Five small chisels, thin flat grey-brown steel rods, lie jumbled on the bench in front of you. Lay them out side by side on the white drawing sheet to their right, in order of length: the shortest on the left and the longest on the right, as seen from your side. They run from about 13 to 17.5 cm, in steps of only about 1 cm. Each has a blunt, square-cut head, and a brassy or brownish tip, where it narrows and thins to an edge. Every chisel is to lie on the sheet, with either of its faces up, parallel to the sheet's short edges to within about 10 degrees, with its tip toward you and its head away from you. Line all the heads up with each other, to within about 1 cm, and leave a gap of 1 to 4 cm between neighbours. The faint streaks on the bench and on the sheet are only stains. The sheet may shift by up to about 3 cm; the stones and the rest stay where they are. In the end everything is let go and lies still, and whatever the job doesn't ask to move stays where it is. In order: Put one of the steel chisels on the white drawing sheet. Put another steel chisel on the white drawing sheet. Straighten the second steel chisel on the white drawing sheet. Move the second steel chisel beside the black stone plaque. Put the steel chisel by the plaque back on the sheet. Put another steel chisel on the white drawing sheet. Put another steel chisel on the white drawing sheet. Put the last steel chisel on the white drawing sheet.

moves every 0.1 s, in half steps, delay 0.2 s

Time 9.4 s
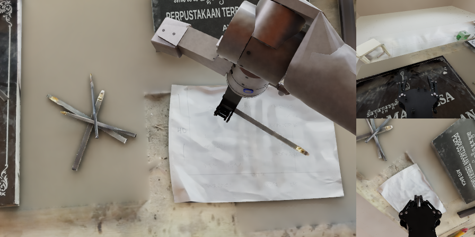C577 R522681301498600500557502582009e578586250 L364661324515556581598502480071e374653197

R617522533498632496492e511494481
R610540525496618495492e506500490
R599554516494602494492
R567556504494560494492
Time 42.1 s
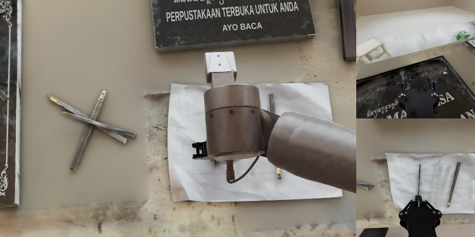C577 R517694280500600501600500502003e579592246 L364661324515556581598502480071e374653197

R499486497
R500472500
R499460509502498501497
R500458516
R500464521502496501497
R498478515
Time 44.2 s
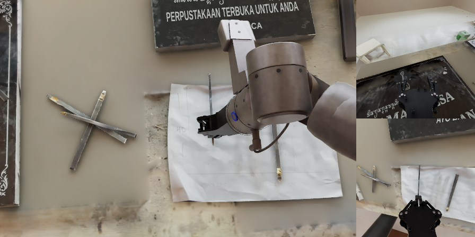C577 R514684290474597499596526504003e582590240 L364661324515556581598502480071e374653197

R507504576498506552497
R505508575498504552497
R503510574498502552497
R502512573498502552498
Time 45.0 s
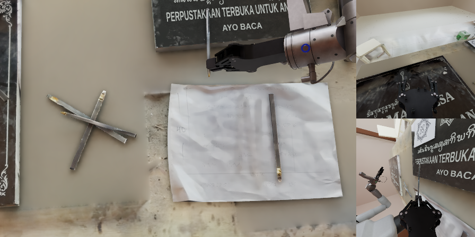C577 R512681321414551500551586502003e572601254 L364661324515556581598502480071e374653197

R501536522
R500520512
R499510502
R500504496
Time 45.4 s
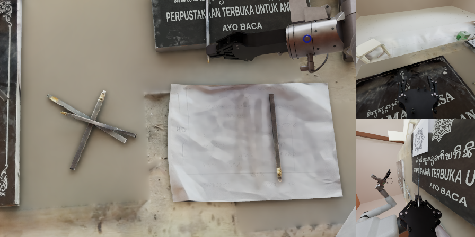C577 R512686328409541500541591501003e560610264 L364661324515556581598502480071e374653197

R502504497
R502504497
R502504497
R500504496
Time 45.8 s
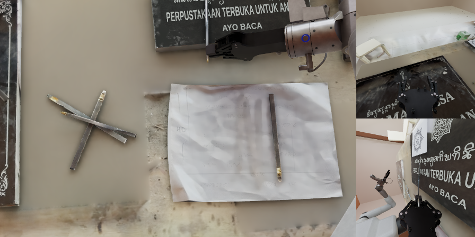C577 R512686328409541500541591501003e559611265 L364661324515556581598502480071e374653197

hold
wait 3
R500504500
R498508499
R500510500
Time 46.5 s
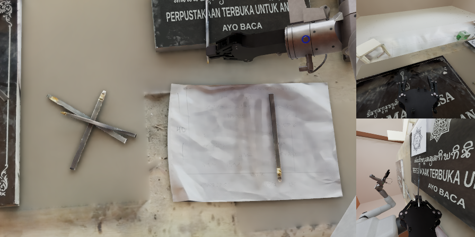C577 R512687328409542500542591501003e559611265 L364661324515556581598502480071e374653197

R500508500
R500506500
hold
R499502502
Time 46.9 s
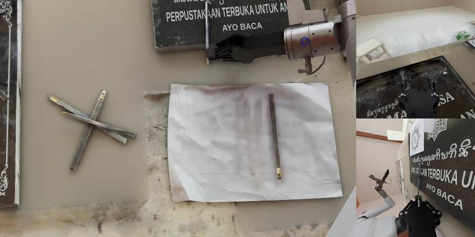C577 R512688327409542500542591501003e558612265 L364661324515556581598502480071e374653197

R501502503
R501502503
R500504500
hold
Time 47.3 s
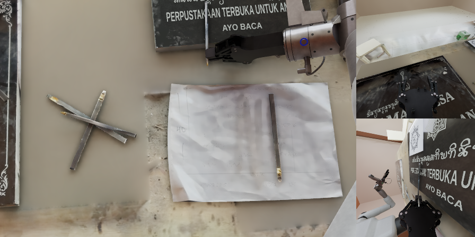C577 R512689327409542500542591500003e557612265 L364661324515556581598502480071e374653197

R500504500
R500504500
R500500500
hold
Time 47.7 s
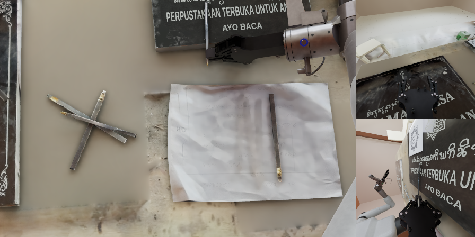C577 R512689327409541500541591501003e557613265 L364661324515556581598502480071e374653197

hold
hold
R502500501500500500514
R502498501500500500506
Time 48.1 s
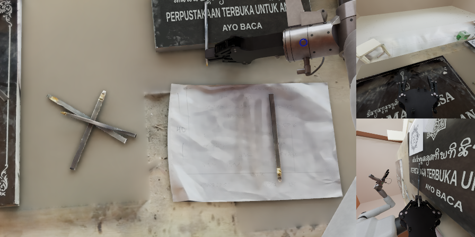C577 R512689327409541500541591501003e557613265 L364661324515556581598502480071e374653197

R502498501500500500512
R503498502500500500507
R503498502500500500506
hold
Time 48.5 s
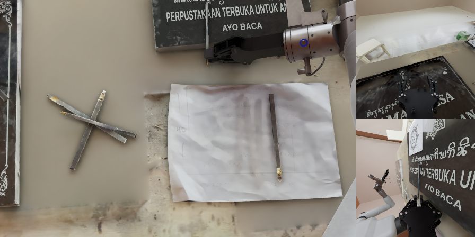C577 R512689327409542500542591501013e557613265 L364661324515556581598502480071e374653197

hold
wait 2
R502500501501500491500
R500500500500500479500
R497490501501500466500
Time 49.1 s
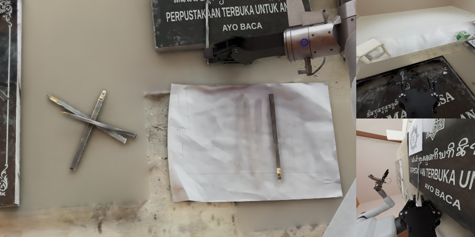C577 R513690327410544500544590500016e558612265 L364661324515556581598502480071e374653197

R496488500500498456500
R496486500502496453500
R492486502502496453500
R490488501503498451500
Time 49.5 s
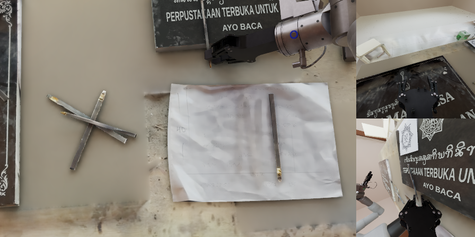C577 R514691327426567500567574499016e567603260 L364661324515556581598502480071e374653197

R491488499503498451500
R491490499501496450500
R491492499501496450500
R487494499501496450500
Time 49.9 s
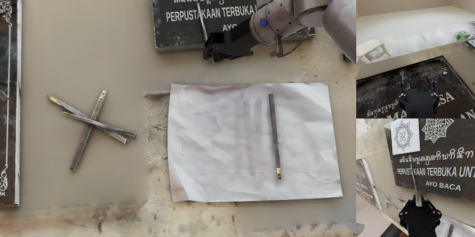C577 R515690327455589500589545500016e569597260 L364661324515556581598502480071e374653197

R489496498501496450500
R488496500502496462500
R489498498501496470500
R490502497499500486500
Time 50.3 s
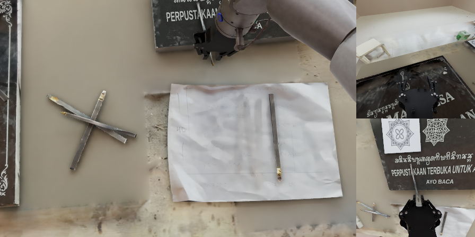C577 R515689328490599500599510501016e563594266 L364661324515556581598502480071e374653197

R483510490
R491508492e500502500
R497502498e501490503
Re501490503
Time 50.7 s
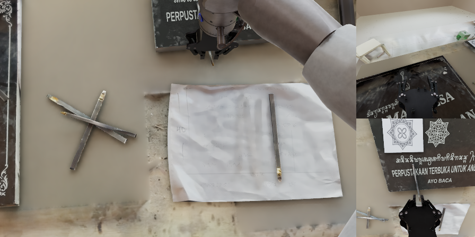C577 R514689328500600500600500502016e560602267 L364661324515556581598502480071e374653197

Re501490503
Re501490503
Re501490503
Re502488501
Re502488501
R503502499500488500500
R504502500500478500500
R505502503500476500500
R507502504500476500500
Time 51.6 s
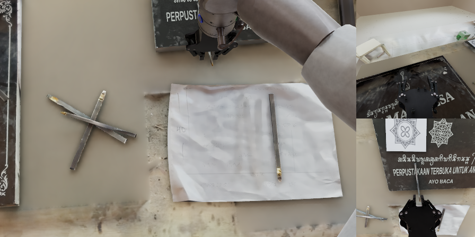C577 R514689327500600500600500508016e560602267 L364661324515556581598502480071e374653197

R503502502500486500494e501486503
R500504500499496502494e501482505
R503502502500498500492
R505500503503500499495
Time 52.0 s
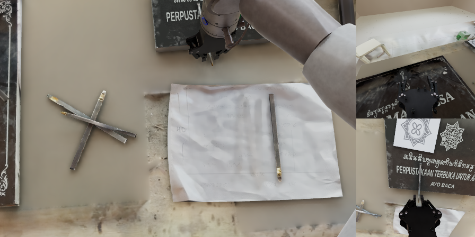C577 R514690327499600499598501520014e560601267 L364661324515556581598502480071e374653197

R502500501501500498491
R502500501500500500494
hold
hold
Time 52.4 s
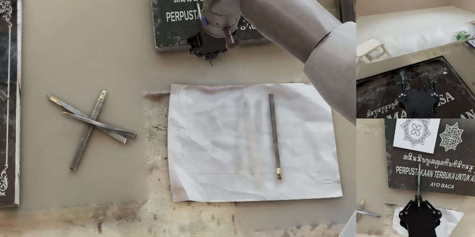C577 R514690328499600500598501520005e560600268 L364661324515556581598502480071e374653197

hold
R503492499
R501484498
R500476496e508470502
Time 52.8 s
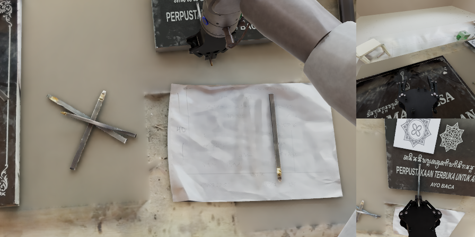C577 R514690328499600500598501520004e560600268 L364661324515556581598502480071e374653197

R502472489e510466499
R505480496
R502492501
hold
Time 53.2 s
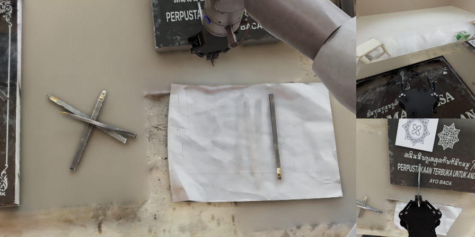C577 R515686326499600500598501521004e562596267 L364661324515556581598502480071e374653197

hold
R500498484
R503498467500502500496
R505498443500506500496
R506498430500506500496
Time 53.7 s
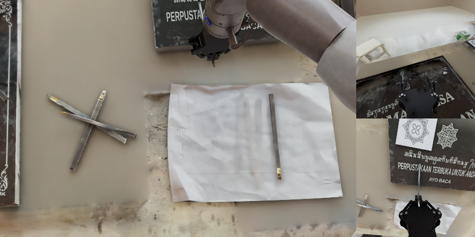C577 R515686324499600500598501520004e564595266 L364661324515556581598502480071e374653197

R508498414500506500496
R510498407500508500496
R510500399497508501496
R508500398497508501496
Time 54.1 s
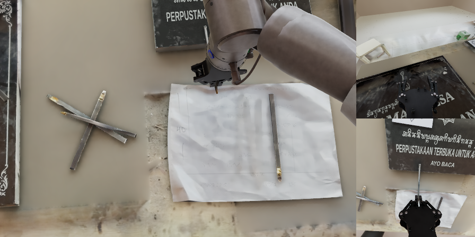C577 R517685310499600501599501515004e571594258 L364661324515556581598502480071e374653197

R509506401500508500496
R508512403500508500496
R507528421497506501496
R505538440497504501496
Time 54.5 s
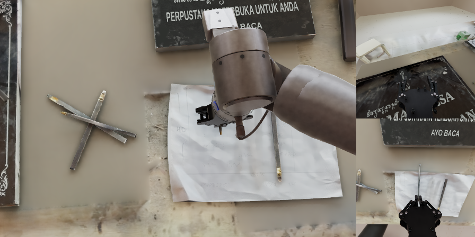C577 R518685292499600501600501509004e579593247 L364661324515556581598502480071e374653197

R503538467
R502534480497504501496
R501520494
R500508496
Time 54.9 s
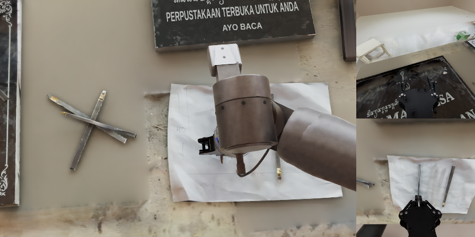C577 R519692282499600501600501506004e581594242 L364661324515556581598502480071e374653197

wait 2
R499504502
R499508502
R499506502
R500506500
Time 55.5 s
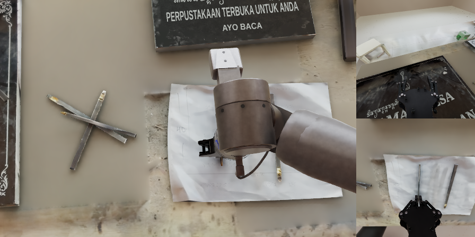C577 R519693282499600500600501504004e581594243 L364661324515556581598502480071e374653197

R500502500500500500514
R500500500500500500512
R500498500500500500509
hold
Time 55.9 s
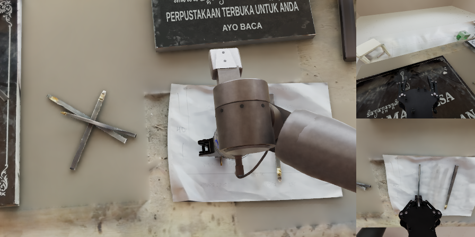C577 R520694282499600500600501504009e581594243 L364661324515556581598502480071e374653197

hold
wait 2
R498492499
R498482499
R495464501500496500500
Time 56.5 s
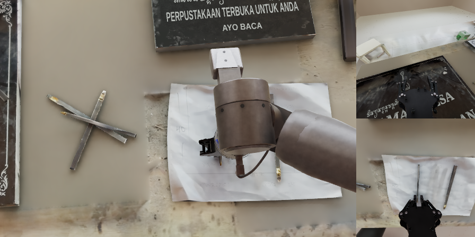C577 R520694282499600500600501504013e581594243 L364661324515556581598502480071e374653197

R492452507
R464446514502482501500
R442446520502468501500
R408460527503450502505
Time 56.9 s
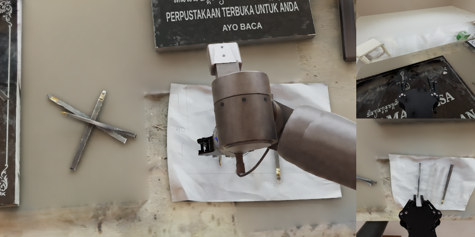C577 R518687281499600499600501507014e580593244 L364661324515556581598502480071e374653197

R389476532504440500505
R377488532502434501500
R376494534502434501500e400488608
R376496534502434501500e391482599
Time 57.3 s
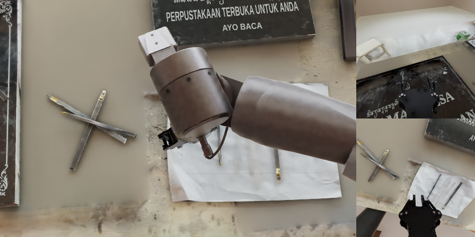C577 R500681286499600499591501542019e571593258 L364661324515556581598502480071e374653197

R380496534504432498500
R384498532501438498500
R385502526500442500500
R403508520500452500500e395458545
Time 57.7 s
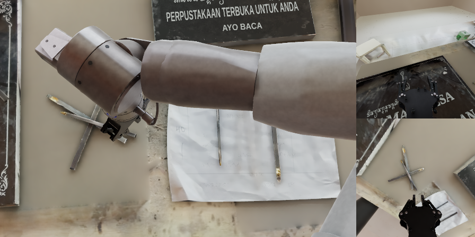C577 R476680293500600500561500579019e551592276 L364661324515556581598502480071e374653197

R424510518501458498500e404444534
R455514522504472498500
R473520514503486499500
R489516503e479492504
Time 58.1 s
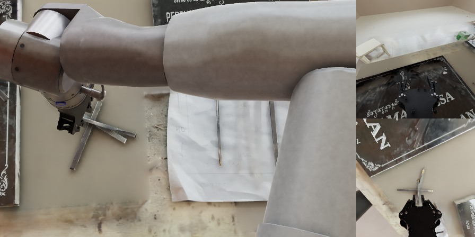C577 R457682296499600500532501595019e532588284 L364661324515556581598502480071e374653197

R498508496e486486504
R502498504
hold
hold
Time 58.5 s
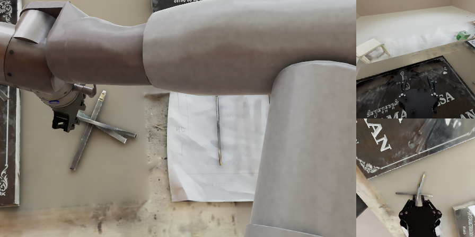C577 R455684297499600500528500596019e528586285 L364661324515556581598502480071e374653197

hold
R496510500501498505500
R493520500503498511500
R498528496502498513500e510490499
R499530495503500511500e504482500
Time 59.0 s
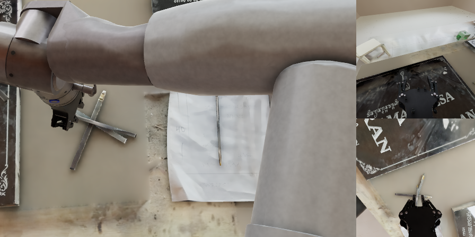C577 R454685298496600502528500596019e528586285 L364661324515556581598502480071e374653197

R506524501
R503520499
R501516498498498499494
R501512498498500499494e485484503
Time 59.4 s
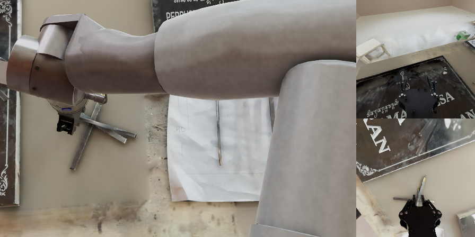C577 R454690298490599503528500596019e529585284 L364661324515556581598502480071e374653197

R500508500500500500490e483476502
R502504504503498499493
R502502501500500500489
R500500500500500500493
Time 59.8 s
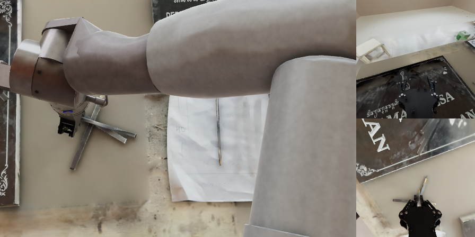C577 R454693297490599502527500596009e527583285 L364661324515556581598502480071e374653197

R500500500500500500494
R500500500500500500495
R500500500500500500495
R500490500
R500480500
R500464500499500495495
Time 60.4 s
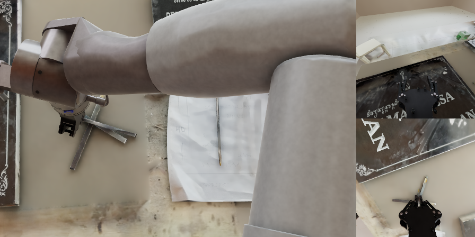C577 R454693297490599502527500596006e526582285 L364661324515556581598502480071e374653197

R501452503497500489495e475448499
R495452504498500487495e462440498
R502458508501498487495
R501476505500498493495
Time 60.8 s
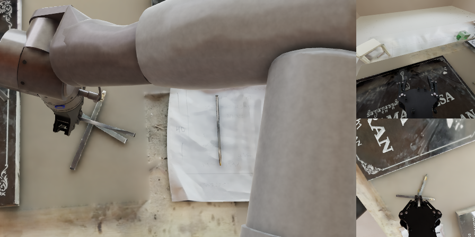C577 R454686296494600500528502596006e524577285 L364661324515556581598502480071e374653197

R501492503e489484498
R499498502e492490498
hold
hold
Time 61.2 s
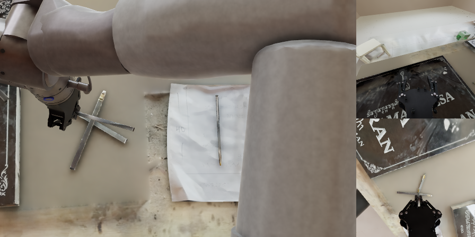C577 R454682297499600500527501596006e520572284 L364661324515556581598502480071e374653197

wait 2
R516496496500488500495
R534492494500476500495
R557492489501462498495
R570494487503452499495e542454483
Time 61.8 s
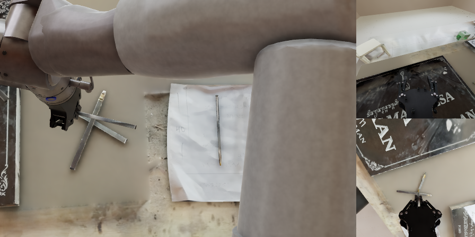C577 R456681297499600499521501598006e522570284 L364661324515556581598502480071e374653197

R590498481500440500495e556452475
R604498480501430498495
R621498475501422498495
R632498473499414497495e595468451
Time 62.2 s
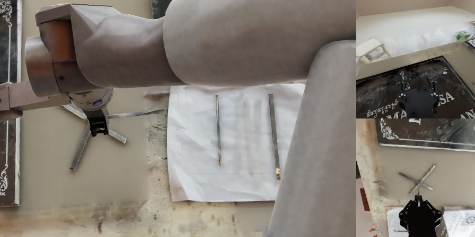C577 R470681294498600500481499598006e532563280 L364661324515556581598502480071e374653197

R642498471500410496495e637508439
R639500468500406500495
R638502465497406501495e672570392
R639504468500408500495e662584370
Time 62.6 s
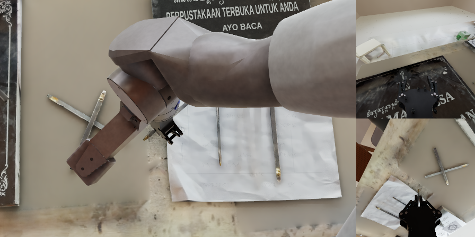C577 R494680290500600501428499569006e550559270 L364661324515556581598502480071e374653197

R623516472500420500495e624582375
R598524474499436502495
R564540482499458502495
R543554486499474502495
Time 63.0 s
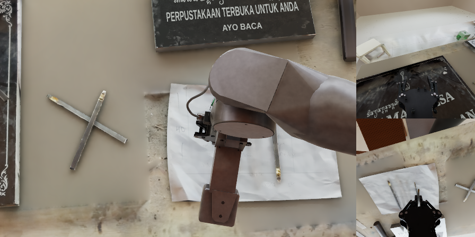C577 R519682284500600501401500513006e576572250 L364661324515556581598502480071e374653197

R521552487497486501495e509542489
R509544489e504540498
R500526493
R500512493
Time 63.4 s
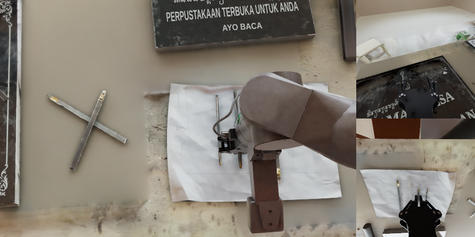C577 R526691282500600501400500495006e581579244 L364661324515556581598502480071e374653197

hold
hold
hold
hold
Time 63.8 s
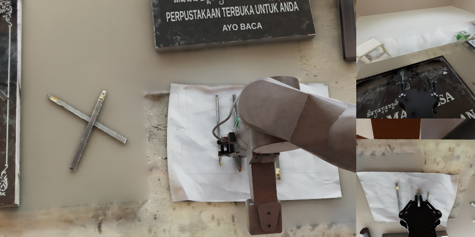C577 R526693282500600500400500495006e581581244 L364661324515556581598502480071e374653197

hold
R500502500
R500504500
R500502500500500500514
R500500500500500500514e507520488
R500498500500500500511e507520488
R500502496
hold
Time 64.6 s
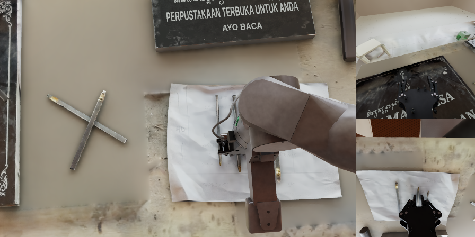C577 R526693282500600501400500496017e581583243 L364661324515556581598502480071e374653197

hold
hold
hold
hold
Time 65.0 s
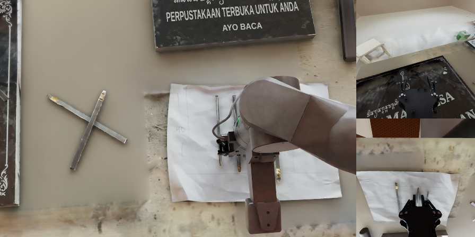C577 R526694282499600500400499496018e581583243 L364661324515556581598502480071e374653197

hold
hold
R500490500
R500482500
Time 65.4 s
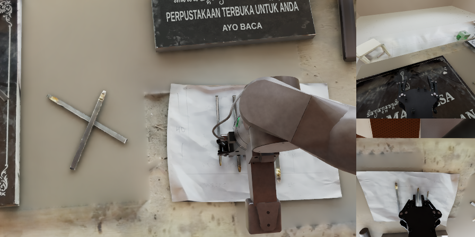C577 R526694282499600500400499496018e582584242 L364661324515556581598502480071e374653197

R494464503
R489450507e509506477
R455444513502506501500e498504508
R425448514502512501500
